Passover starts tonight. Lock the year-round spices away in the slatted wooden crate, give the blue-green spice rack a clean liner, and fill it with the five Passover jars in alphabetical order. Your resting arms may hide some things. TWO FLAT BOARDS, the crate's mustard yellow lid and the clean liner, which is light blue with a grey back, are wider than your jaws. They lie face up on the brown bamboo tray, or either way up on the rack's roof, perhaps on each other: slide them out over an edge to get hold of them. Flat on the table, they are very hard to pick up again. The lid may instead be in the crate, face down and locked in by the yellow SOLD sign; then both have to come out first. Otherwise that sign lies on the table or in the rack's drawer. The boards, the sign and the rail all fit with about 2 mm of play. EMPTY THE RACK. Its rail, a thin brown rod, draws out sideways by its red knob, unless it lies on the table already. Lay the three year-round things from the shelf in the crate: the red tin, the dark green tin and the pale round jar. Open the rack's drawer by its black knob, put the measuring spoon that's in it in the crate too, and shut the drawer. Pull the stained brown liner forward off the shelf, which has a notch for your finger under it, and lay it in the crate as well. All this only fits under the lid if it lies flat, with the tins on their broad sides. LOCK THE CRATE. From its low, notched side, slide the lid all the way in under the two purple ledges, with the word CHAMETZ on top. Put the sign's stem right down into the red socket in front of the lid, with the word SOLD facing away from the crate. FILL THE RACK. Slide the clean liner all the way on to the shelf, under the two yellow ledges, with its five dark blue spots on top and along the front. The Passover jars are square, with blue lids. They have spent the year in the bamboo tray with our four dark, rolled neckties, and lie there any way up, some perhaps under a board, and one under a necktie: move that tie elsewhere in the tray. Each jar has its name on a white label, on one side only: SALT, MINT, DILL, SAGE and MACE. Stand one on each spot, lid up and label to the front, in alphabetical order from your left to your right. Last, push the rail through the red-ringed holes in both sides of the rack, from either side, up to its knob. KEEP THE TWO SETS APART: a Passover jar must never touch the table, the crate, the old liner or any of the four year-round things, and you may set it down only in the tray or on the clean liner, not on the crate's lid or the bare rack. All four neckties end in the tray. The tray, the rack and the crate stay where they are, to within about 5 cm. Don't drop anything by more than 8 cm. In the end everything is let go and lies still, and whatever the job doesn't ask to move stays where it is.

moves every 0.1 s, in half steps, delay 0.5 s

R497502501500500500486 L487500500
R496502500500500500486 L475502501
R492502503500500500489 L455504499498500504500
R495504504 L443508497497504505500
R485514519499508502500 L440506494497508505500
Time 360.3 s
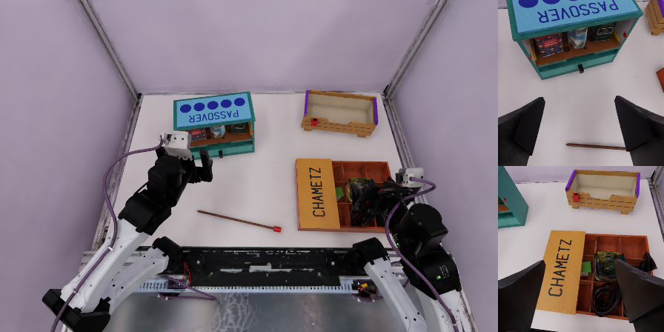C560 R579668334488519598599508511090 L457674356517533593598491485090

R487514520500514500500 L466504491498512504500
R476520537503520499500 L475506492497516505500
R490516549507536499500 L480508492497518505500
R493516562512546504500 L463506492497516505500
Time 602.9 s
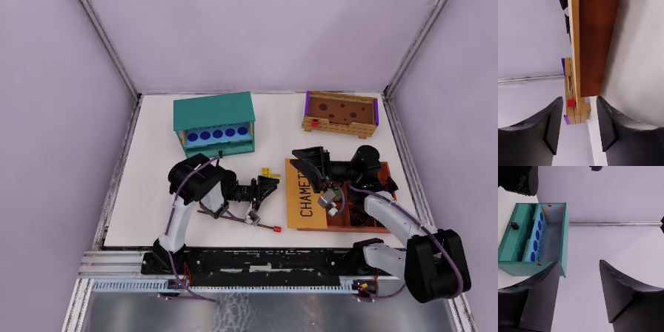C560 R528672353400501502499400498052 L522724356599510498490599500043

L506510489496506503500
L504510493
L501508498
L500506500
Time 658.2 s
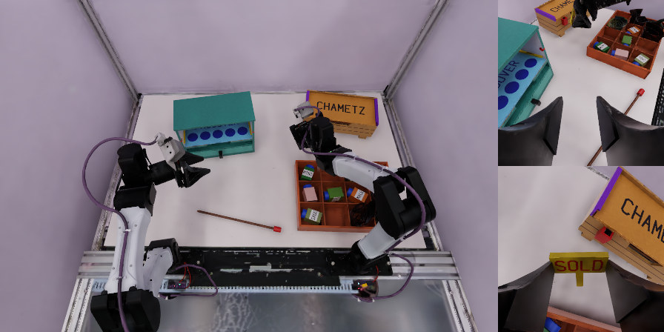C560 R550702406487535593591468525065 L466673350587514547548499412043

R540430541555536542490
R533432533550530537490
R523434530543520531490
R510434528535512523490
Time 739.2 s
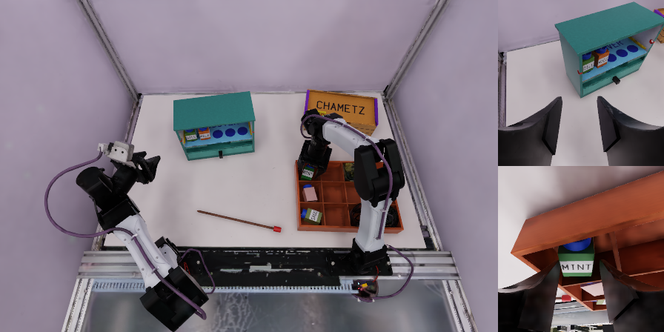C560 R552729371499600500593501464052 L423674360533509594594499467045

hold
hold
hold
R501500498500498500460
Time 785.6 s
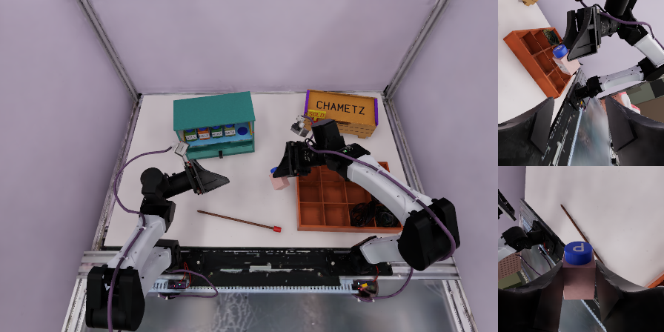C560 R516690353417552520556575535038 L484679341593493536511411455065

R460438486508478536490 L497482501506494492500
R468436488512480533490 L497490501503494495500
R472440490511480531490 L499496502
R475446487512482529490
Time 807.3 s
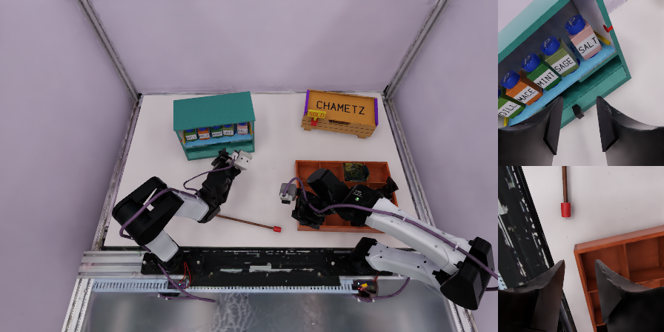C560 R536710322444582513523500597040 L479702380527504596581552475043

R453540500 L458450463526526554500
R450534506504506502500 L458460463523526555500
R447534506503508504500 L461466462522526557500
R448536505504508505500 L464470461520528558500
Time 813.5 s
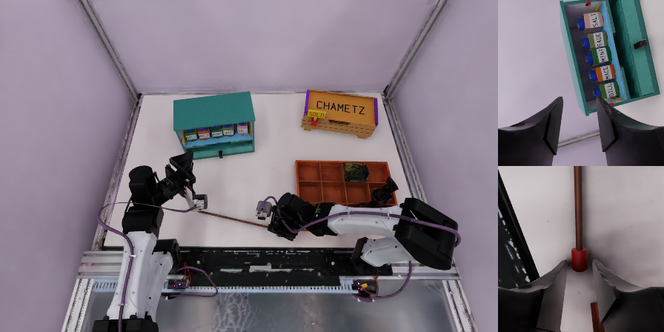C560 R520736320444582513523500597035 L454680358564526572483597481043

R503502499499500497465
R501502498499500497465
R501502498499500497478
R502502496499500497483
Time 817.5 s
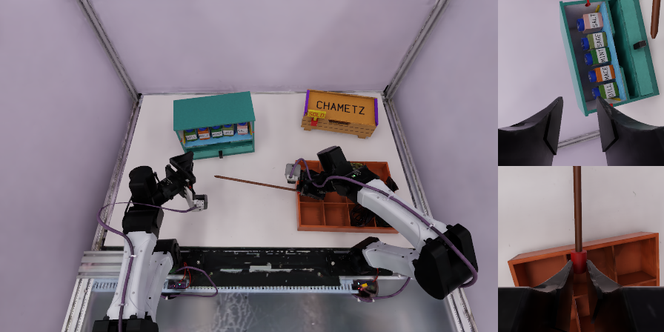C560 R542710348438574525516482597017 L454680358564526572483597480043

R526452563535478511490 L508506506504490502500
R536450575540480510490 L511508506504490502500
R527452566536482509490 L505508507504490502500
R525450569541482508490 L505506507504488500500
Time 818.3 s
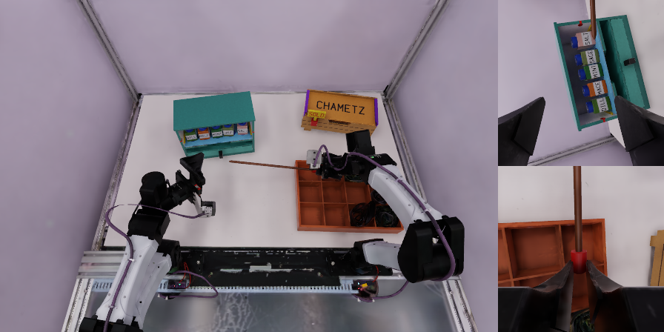C560 R555707365433567532508463593017 L462686355568528568482596479089

R527448575547484504490 L503500511507486499500
R536450582552486504490 L512504506507488499500
R547450592554488501490 L516504504507490499500
R548448595557488498490 L514504507508488497500
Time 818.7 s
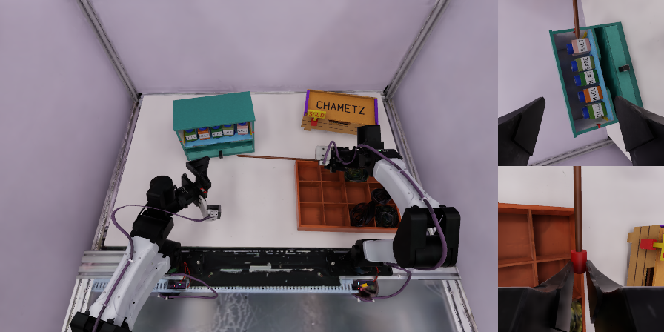C560 R561706375432562538505451587017 L466689353568529567481596478089

R541446591558488496490 L512504508508486497500
R543446592559488495490 L513506509505486498500
R543446587558488492490 L513504509506486497500
R544446586556490493490 L512500511508486497500
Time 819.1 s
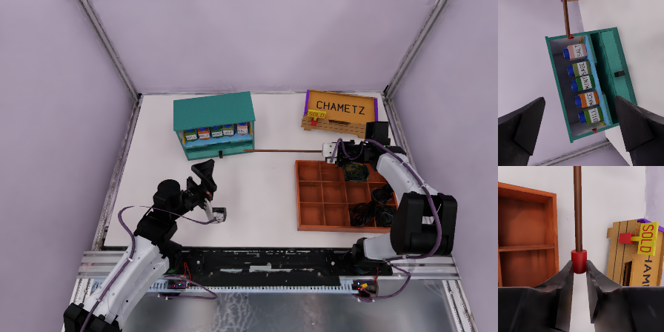C560 R567706384431557545502439579017 L469692352568529568481596478089

R533448580548490494490 L512502511508486497500
R518450570543490495490 L512496511509486496500
R506452562535490498490 L511494510509486496500
R504454549530492500490 L507490513510488494500
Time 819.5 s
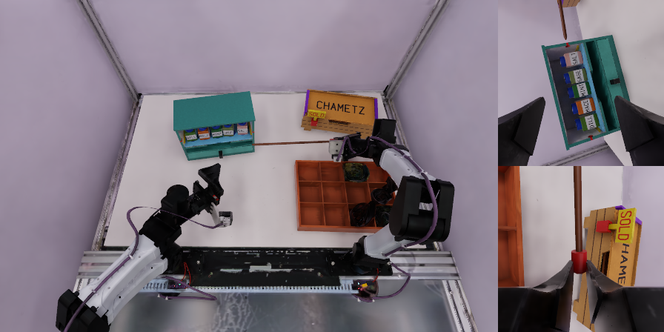C560 R574707395432550553497426567017 L474696351568530567480596478089

R500456543524494501490 L500484513510488494500
R497456537520494501490 L494478515510488494500
R494458533517494502490 L494476512508490493500
R492462532514494503490 L494478511507492495500
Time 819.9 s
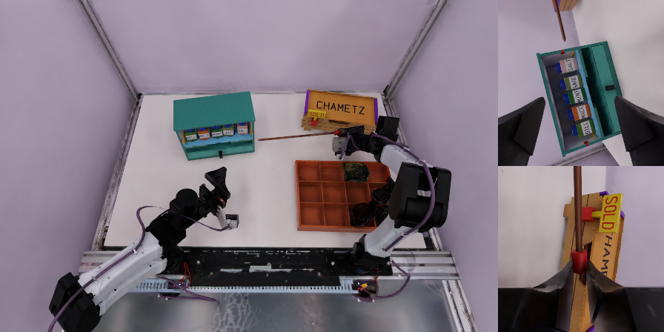C560 R578707404433545559494417556017 L478700350567531567479595477089

R493466530514494503490 L495482509506492497500
R490468528512494504490 L495482509506492497500
R491466522512494504490 L495484509506494497500
R493462519512496504490 L496486507505496496500
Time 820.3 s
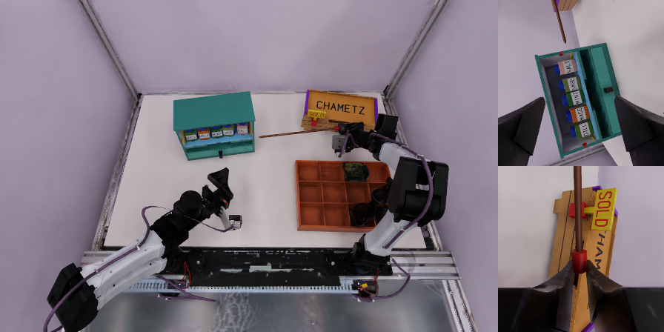C560 R579707408433543561493415552017 L478700350566530569480596478089

R494460515510496503490 L497490505
R495460513510496503490 L498496504
R496462512510496503490
R497464510509496505490
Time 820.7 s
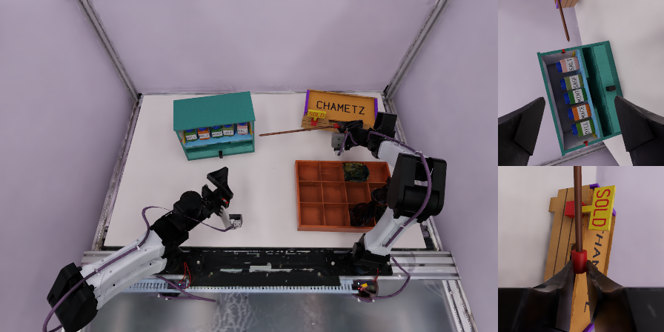C560 R578708411433542561492414551017 L478699351565528571482596479089

R496470507507496504490
R495476504505496503490
R496482503
R498490499
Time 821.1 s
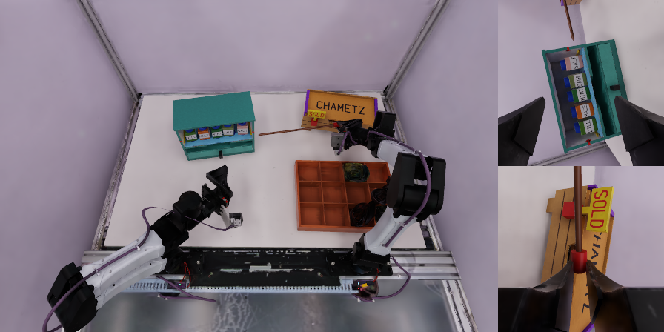C560 R578707412433541561492413549017 L478697351565525572483597481089

R499494497
hold
hold
hold
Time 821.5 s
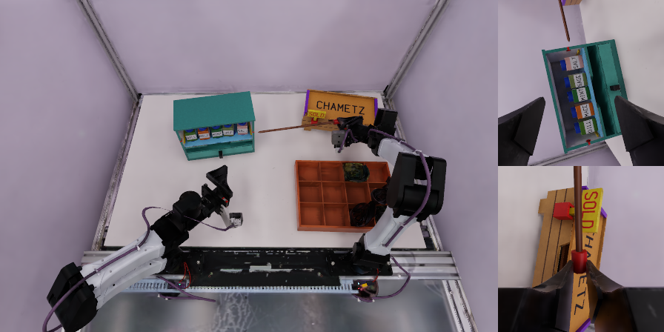C560 R578704413431539561492412547017 L478698351565526571483597481089

R495500502
R491498504
R491498504
R489498508
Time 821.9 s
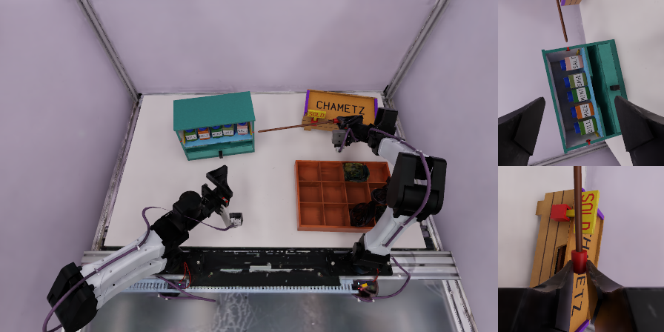C560 R577703413430538561492412546017 L478698351565526572483597481089

R489496512
R494496512
R501498512
R506502510
R509504509501506498490
R509504509501506498490
R509504509501506498490
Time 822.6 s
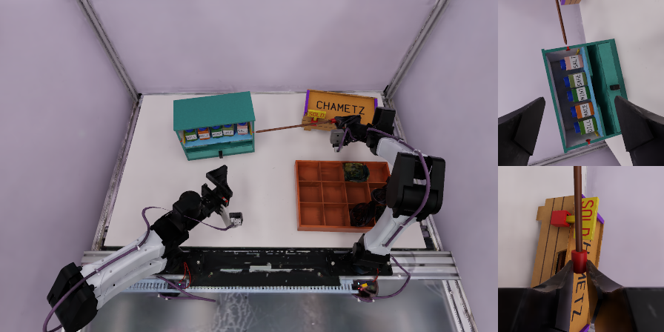C560 R574703413429538560492412547017 L478698351565526572483597480089

R507506508
R506506505
R504508505
R502508501
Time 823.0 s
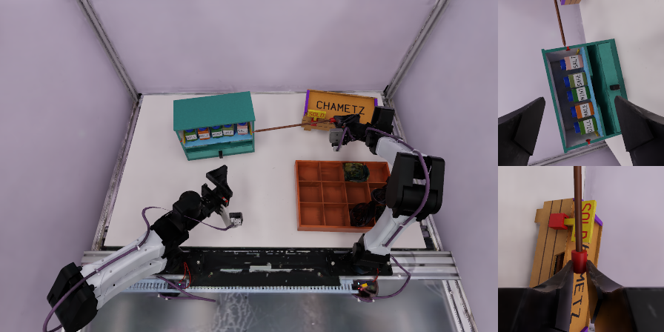C560 R574702414429538560493412547017 L478698351565526572483597480089

R500508500
R498508499
R498508499
R498508499
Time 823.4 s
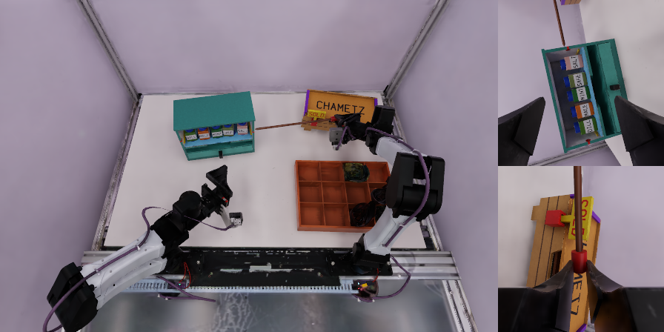C560 R575702415431538562493411546017 L478698351565526572483597480089

R499506497
hold
hold
hold
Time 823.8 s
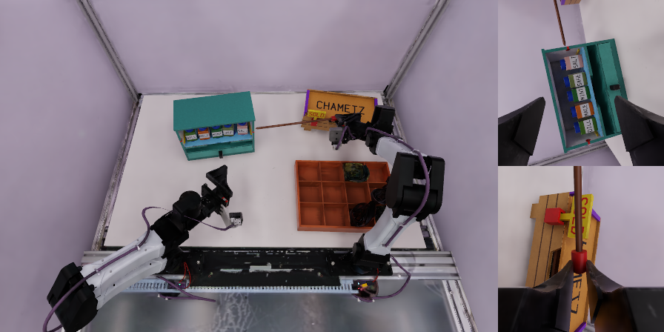C560 R575702415431538562493411546017 L478698352565526572483597480089

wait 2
R496504495
R493506492
R495506493
R495506493
R498504495
R498502495
R498504495
R498504495
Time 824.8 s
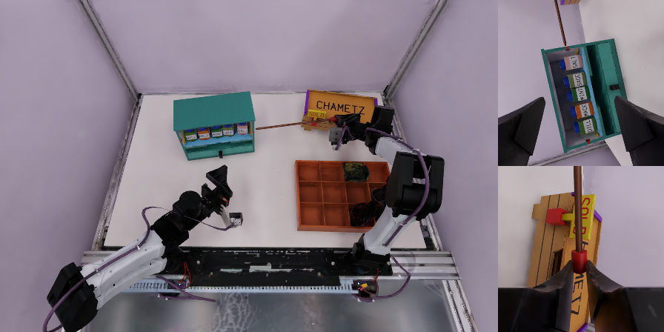C560 R575703415431538561493412546017 L478698351565526572483597480089

R498502495
hold
R500496500
R500494500
R502494501
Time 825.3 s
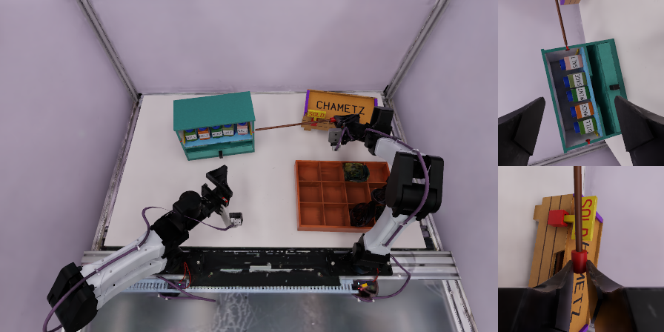C560 R575704414431538561493412547017 L478698351565526572483597480089

R500494500
R500494500
R500494500
R500496500
R500494500
R500496500
R502496501
R502496501
R500496500
R500496500
R502496501
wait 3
R497500501
R496500500
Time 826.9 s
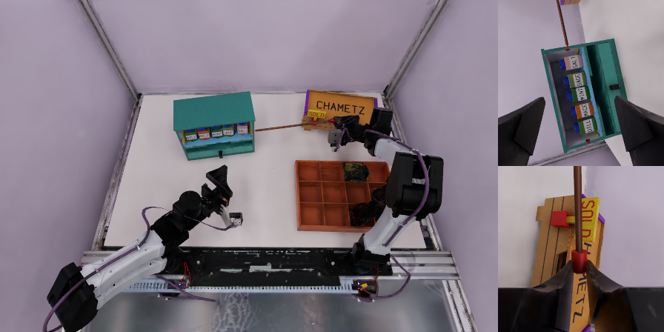C560 R574704414431538561493412547017 L478698351565526572483597480089

R491500500
R489500499
R486500497
R484500496
R481502497
R481500497
R488502498
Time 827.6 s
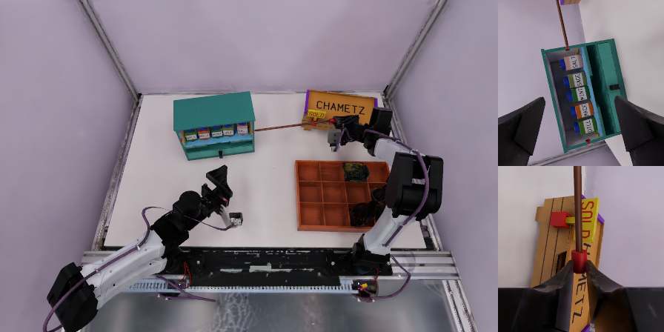C560 R574704414431538561493412547017 L478698351565526572483597480089

R488502496
R488502498
R490502497
R492502498
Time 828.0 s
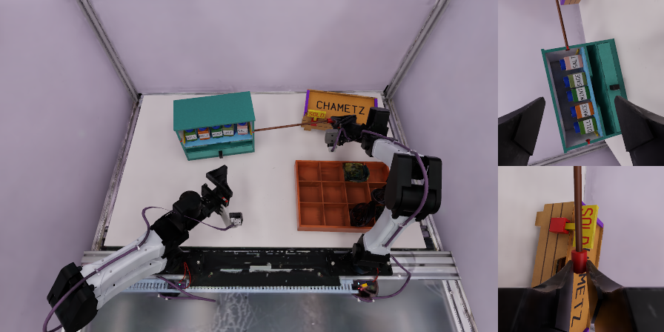C560 R571703414431538561492412547017 L478698351565526572483597480089

hold
hold
hold
hold
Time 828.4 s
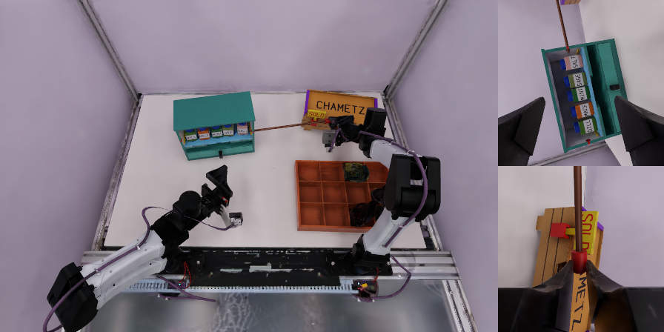C560 R569704413431538561492412547017 L478698352565526572483597480089

R486500497
R473498495
R458496494
R450496492
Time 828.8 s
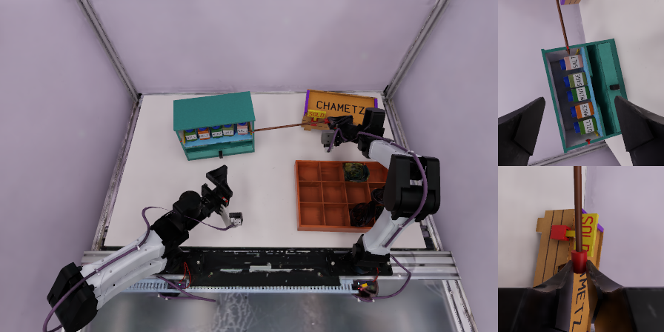C560 R569704413431538561493412547017 L478698352565526572483597480089

R443498493
R437500492
R435500491
R433500490
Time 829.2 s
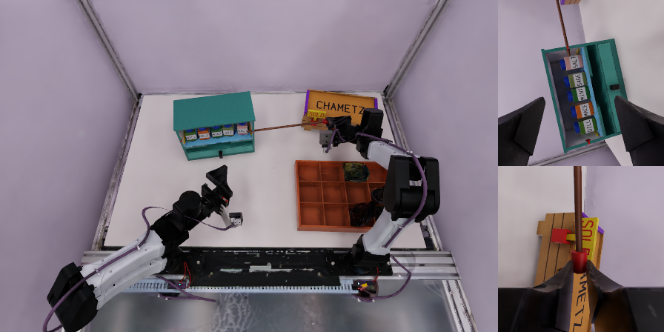C560 R565703412431538561492412547018 L478698352565526572483597480089

R435500491
R434502493
R438502493
R440502494
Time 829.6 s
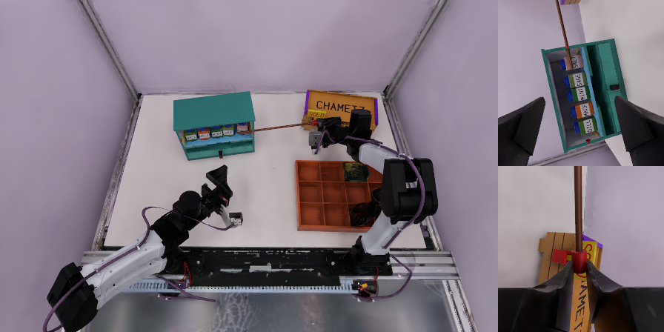C560 R555703411430538560492412547017 L478698352565526572483597480089

R448504496
R454504497
R458504499
R458506499
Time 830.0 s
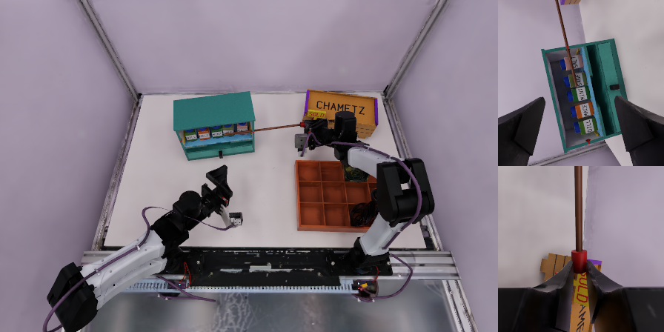C560 R543703409430539560491412546017 L478698352565526572483597480089

R455506499
R453506500
R452508502
R448508505
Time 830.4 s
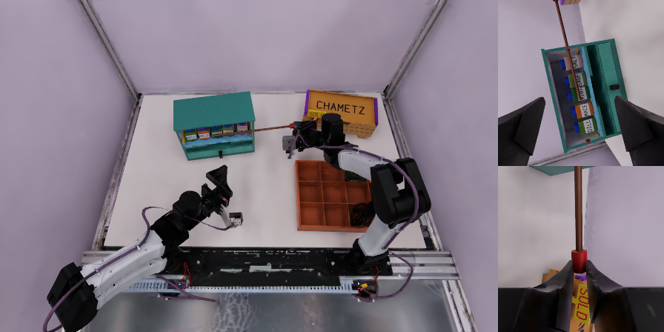C560 R535702407430539561491412546017 L478698352565526572483597480089

R448508505
R447508506
R451508508
R452508506498498504490
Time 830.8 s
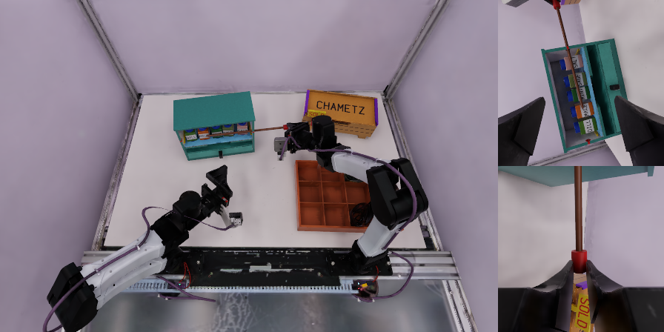C560 R529702405432539562492412546017 L478698352565526572483597480089

R462508508
R464508508
R464508508
R460506508
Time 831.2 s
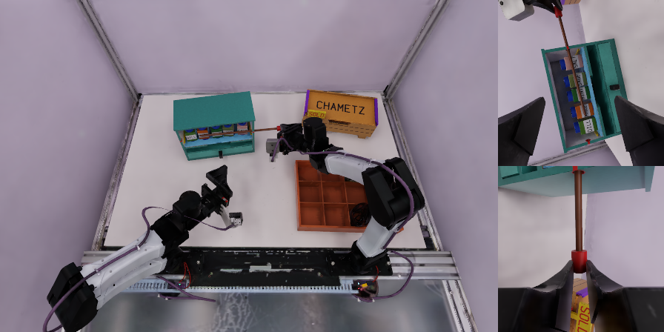C560 R523702404432539562492412546017 L478698352565526572483597480089

R466506509
R467506508
R462506508
R458506507
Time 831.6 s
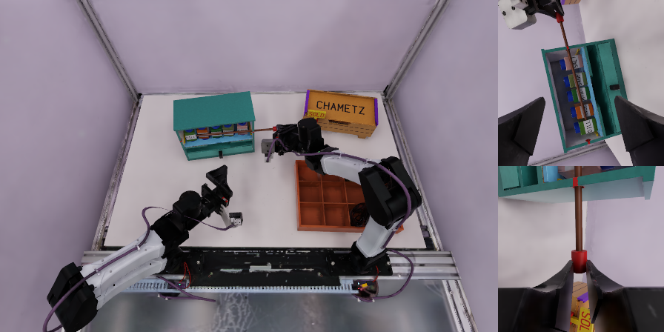C560 R520702404433539563493412547017 L478698352565526572483597480089

R456506507
R459504506503492499490
R459504506503492499490
R459504506502490501490
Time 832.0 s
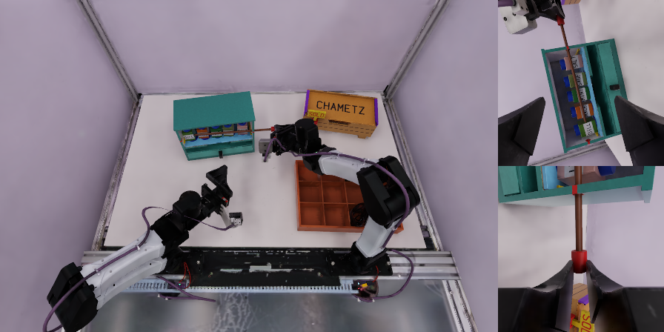C560 R519702404433539563494412547017 L478698352565526572483597480089

R459504506502490501490
R459504506502488501490
R459504506502488501490
R457504505502488501490
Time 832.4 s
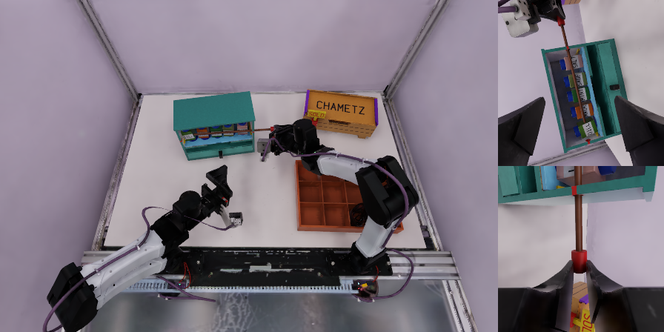C560 R518703404435539565494412548017 L478698352565526572483597480089

R459504506502488501490
R467504508502488501490
R478502509502490501490
R484502510502490501490
R490504511502490501490
R492504512502488501490
R494504511502488501490
R495504509502488501490
R499504511502490501490
R502504510502490501490
R504504509502492501490
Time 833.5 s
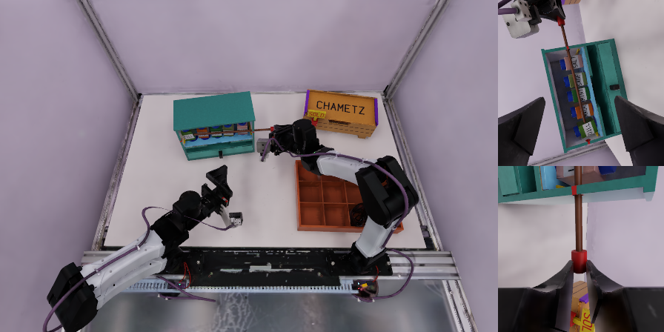C560 R518703404435539565494412548017 L478698352565526572483597480089

R506504510503492499490
R509504509503492499490
R509504509503494499490
R507504508503494499490
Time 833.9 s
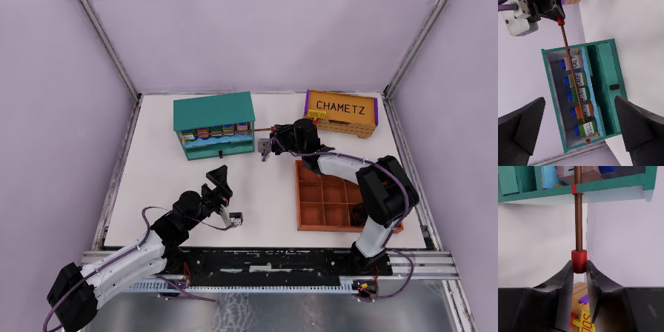C560 R519703404434539564494412548017 L478698352565526572483597480089

R505504507
R503504508
R503504508
R503504508
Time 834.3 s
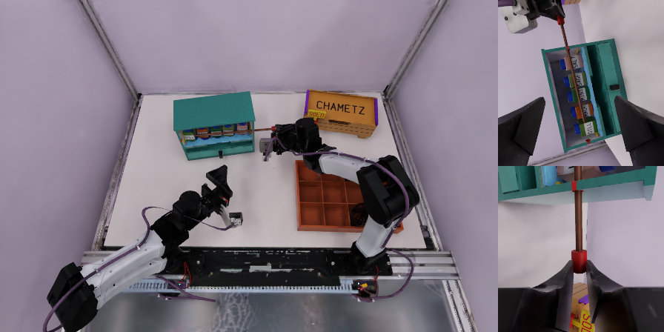C560 R520703404433539563494412548018 L478698352565526572483597480089

R503504506
R502504505
R500504504
R498504504
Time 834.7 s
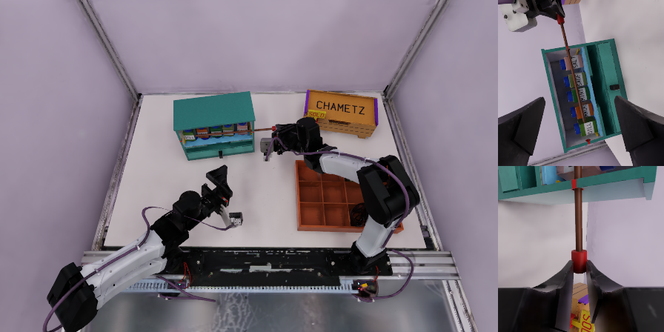C560 R520703404432539563493412547018 L478698352565526572483597480089

R498504504
R498504504
R499504502
hold
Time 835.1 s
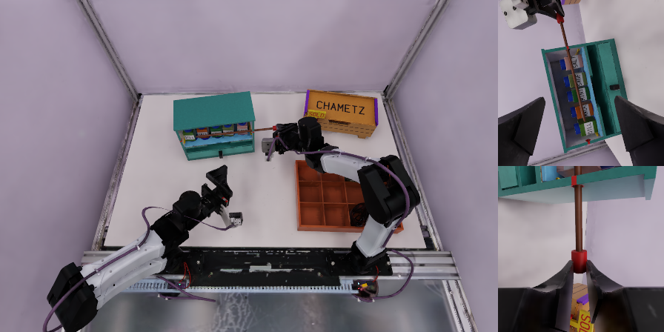C560 R521702405431539562492412547018 L478698352565526572483597480089

hold
hold
hold
R499502502498500499490
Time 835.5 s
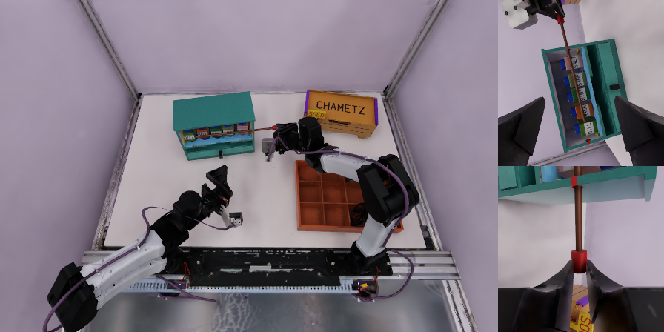C560 R520703405431538561492412546018 L478698352565526572483597480089

hold
R499502502499498502490
hold
R499500502499496502490
R499500502
hold
R493500501499496502490
R488498498
R486498497
R486498497
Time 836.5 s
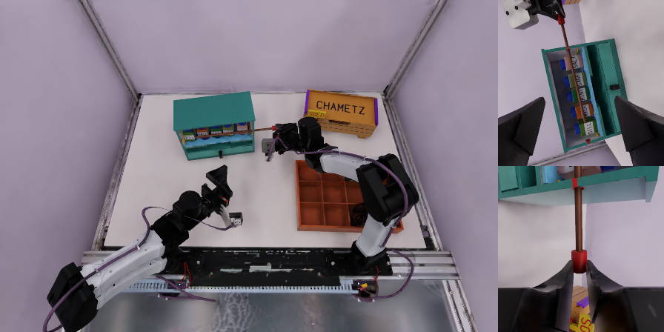C560 R520703405430538561492412546018 L478698352565526572483597480089

R479500496
R476498494
R473498495
R470498493
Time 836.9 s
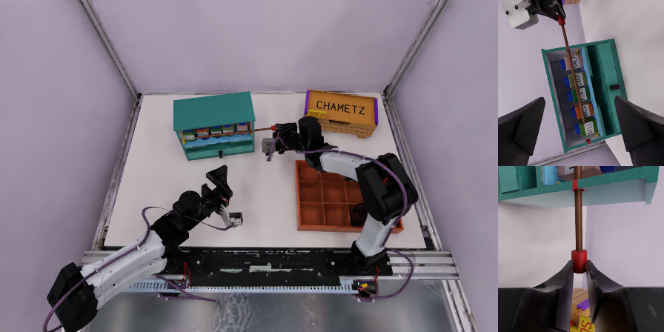C560 R519703405429537560492412546018 L478698352565526572483597480089

R471498494
R474498493
R480498494
R480498494
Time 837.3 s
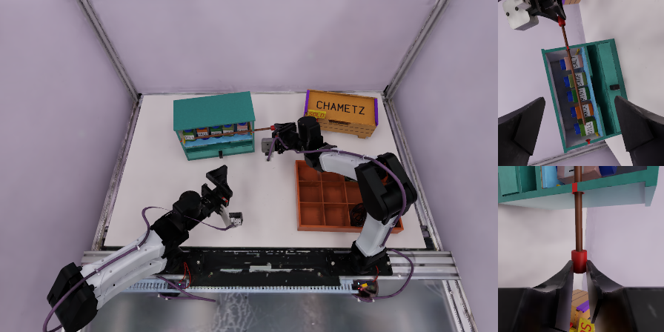C560 R518703405428537559492412546018 L478698352565526572483597480089

R480498494
R478498495
R476498494
R480498494
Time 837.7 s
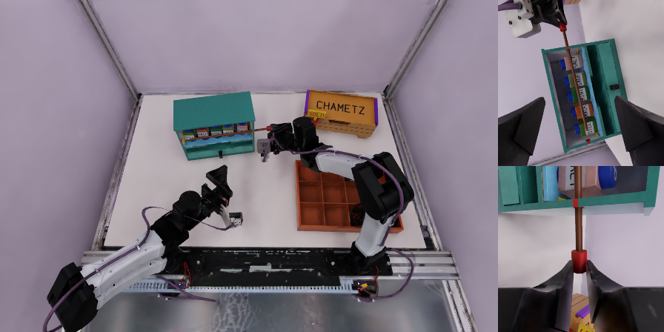C560 R515703405429537559491411545018 L478698352565526572483597480089

R487498495
R493498496
R495498497
R493498496
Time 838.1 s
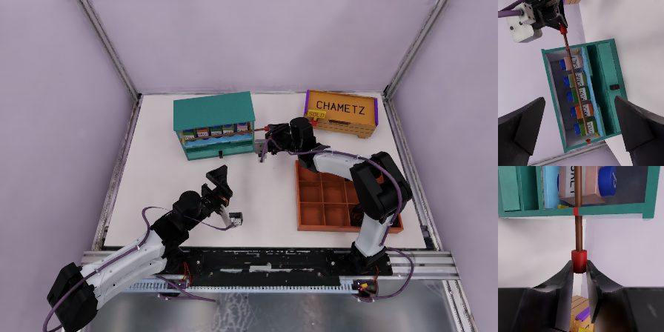C560 R512703405428537559491411545018 L478698352565526572483597480089

R495498497
hold
hold
hold
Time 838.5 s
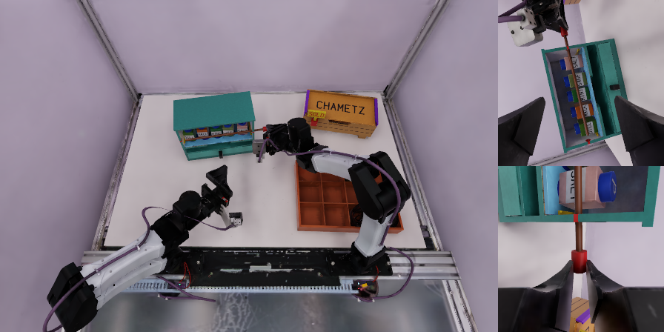C560 R511703404429537559492411546018 L478698352565526572483597480089

hold
R498500499
R496500498
R494500499
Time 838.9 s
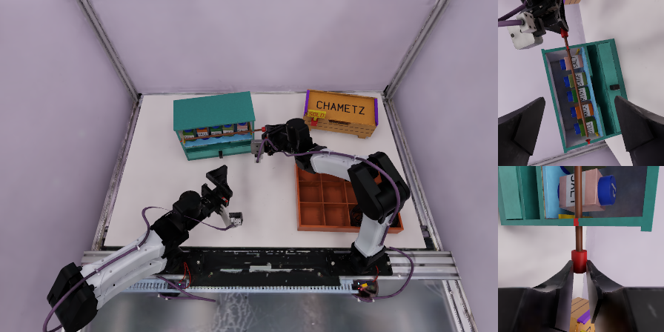C560 R510703404429537560492412546018 L478698352565526572483597480089

R492500498
R490500497
R490500497
R489500499
R489500499
R488500498
R488500496
R488500498
